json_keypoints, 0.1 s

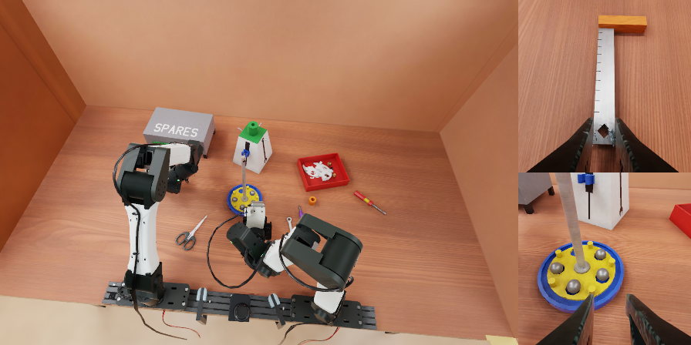R 270 -20 68, 91 7 -41, 8 -100 1, 27. L 368 334 21, -5 69 -72, 100 8 0, 17. Camera -132 -47 920, 55 3 -83, 9 -100 2
{"right": {"points": [161.3, -28.3, 117.9, 268.2, 3.6, 68.0, 272.1, -43.4, 68.6]}, "left": {"points": [373.6, 251.0, 106.8, 386.3, 335.8, 20.8, 349.1, 333.0, 20.7]}}

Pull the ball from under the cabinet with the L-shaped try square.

{"right": {"points": [161.4, -28.3, 118.2, 268.4, 3.5, 68.3, 272.3, -43.3, 68.9]}, "left": {"points": [370.3, 249.1, 97.5, 373.7, 337.2, 15.4, 351.9, 335.6, 15.7]}}
